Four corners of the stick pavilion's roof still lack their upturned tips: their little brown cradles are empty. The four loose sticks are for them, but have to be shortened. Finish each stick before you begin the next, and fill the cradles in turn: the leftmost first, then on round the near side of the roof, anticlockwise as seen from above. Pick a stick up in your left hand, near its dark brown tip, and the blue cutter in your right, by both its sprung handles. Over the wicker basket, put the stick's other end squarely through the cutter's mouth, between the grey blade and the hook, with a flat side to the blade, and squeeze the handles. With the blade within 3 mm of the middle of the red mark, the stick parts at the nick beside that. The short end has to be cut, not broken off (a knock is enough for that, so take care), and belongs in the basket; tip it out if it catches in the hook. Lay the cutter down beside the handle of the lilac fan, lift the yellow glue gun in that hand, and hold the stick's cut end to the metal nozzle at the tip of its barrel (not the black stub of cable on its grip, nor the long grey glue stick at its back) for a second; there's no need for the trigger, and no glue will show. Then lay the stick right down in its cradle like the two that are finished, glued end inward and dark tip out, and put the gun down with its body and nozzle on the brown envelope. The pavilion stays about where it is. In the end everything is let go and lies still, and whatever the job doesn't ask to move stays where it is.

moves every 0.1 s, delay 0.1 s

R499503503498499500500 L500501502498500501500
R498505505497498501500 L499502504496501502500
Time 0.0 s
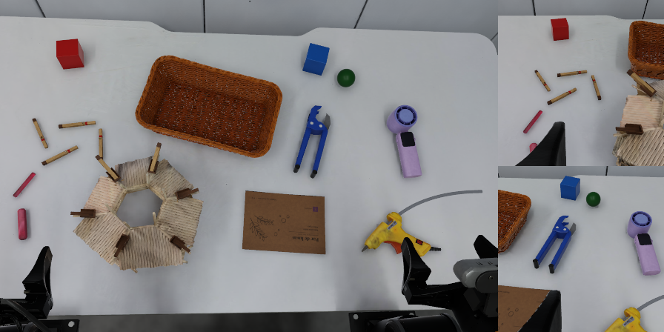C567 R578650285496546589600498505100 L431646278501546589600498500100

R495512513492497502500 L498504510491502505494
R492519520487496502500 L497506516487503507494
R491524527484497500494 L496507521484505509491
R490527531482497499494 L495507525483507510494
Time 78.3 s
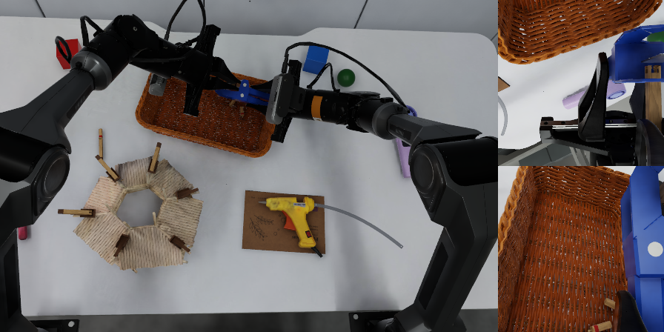C567 R515691367421548538520461590029 L504671362576565509521462590006

hold
hold
hold
R501500500499500500513
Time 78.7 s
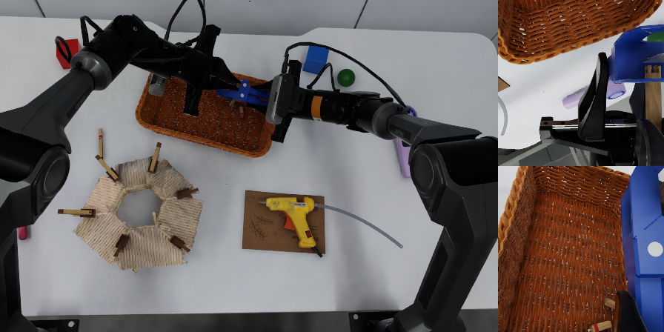C567 R515691367421548538520461590029 L504671362576565509521462590006

R501500500499500500513
R501500501500500500505
hold
hold
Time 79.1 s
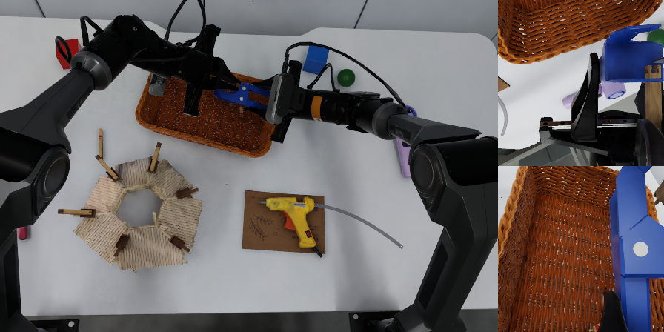C567 R515691367421548538520462590043 L504671362576565509521462590006

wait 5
L502496498
R501500500 L503493496
R509500499 L504487493
R516500499499501500500 L506481490
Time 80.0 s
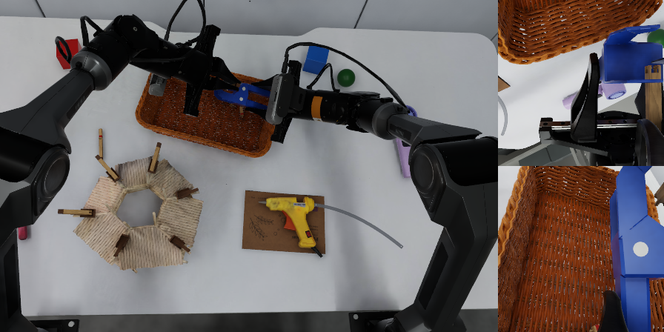C567 R515691367420548537520462590043 L504671362576565509521462590006

R528501498497505500500 L507479486503503500494
R537502497495508500500 L506481482504505500494
R544505498492515499500 L500488476507509502494
R552509502490522498500 L495493472510512503494
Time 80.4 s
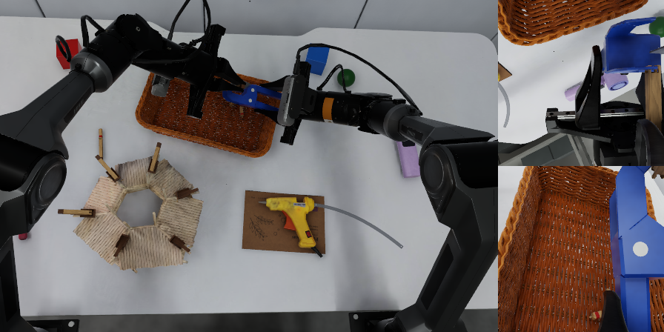C567 R520689364419546536519464591043 L507666357576565508525459588006

R559513507487528497500 L490497466513516504494
R568517513485534496500 L485498463515518504494
R576521517484539495500 L483499461516519505494
R571520521487535494500 L483500473510513504495
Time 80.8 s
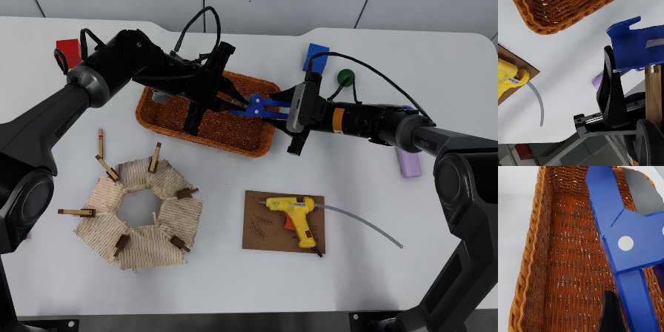C567 R532691362428552546538474589044 L505666346574567505542448575006

R556516510489528496500 L488500474511514503494
R535510496490521500500 L491498471513516502494
R536511491489523501500 L491498465516519502494
R542513490488525501500 L492498463518521502494
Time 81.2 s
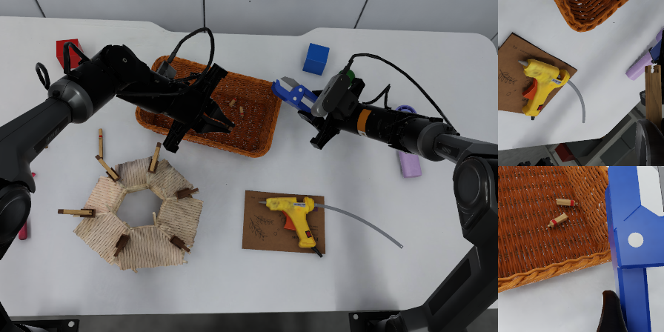C567 R547695364444560558560481578044 L501667337572570500555443561006

R544514490488526500500 L494499463518521502494
R544515488488526500500 L495499464518521501494
R543516487488526500500 L494499465518521501494
R543517485488525501500 L494499466518521500494
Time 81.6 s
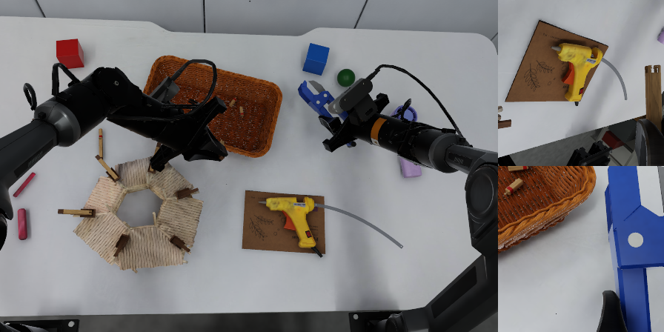C567 R560699361460567563578489561044 L499668324570572495568436536006

R542517483488525501500 L494499466518521500494
R541518481488525501500 L494499466518521500494
R541518480488526501500 L495499467518521499494
R540520478488526501500 L495499468518521499494
